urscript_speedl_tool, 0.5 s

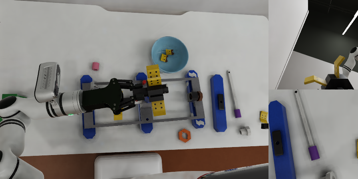R 637 773 65, -15 98 11, 98 16 -12, 43. L 100 541 125, 94 -31 13, 2 -33 -94, 22. Camera 892, 16 96 23, 99 -17 0

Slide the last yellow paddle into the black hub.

speedl(in_tool([0.007, 0.074, 0.027, -0.20, -0.05, 0.12]), a=5) # right
rq_move(57) # right
speedl(in_tool([0.000, 0.000, 0.000, 0.00, 0.00, 0.00]), a=5) # left
rq_move(255) # left
